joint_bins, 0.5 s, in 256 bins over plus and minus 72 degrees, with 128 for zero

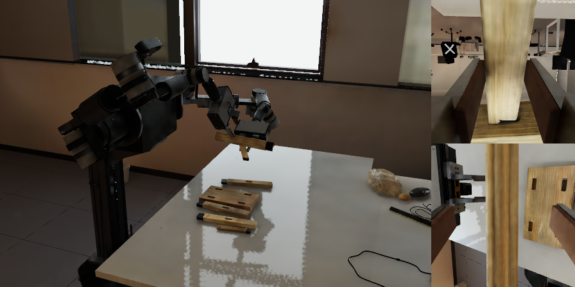R joints 31 73 0 -106 -74 -57 -83, 434 -67 356, 22 54 -81, 0 -83 -56, 61. L joints 5 63 3 -95 42 -26 57, 453 23 244, 0 -94 -34, 100 0 -1, 25. Camera 948 -1676 910, -32 88 -34, 94 34 0

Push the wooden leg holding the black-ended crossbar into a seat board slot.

127 130 126 128 125 130 130 178 128 128 128 128 128 128 128 0
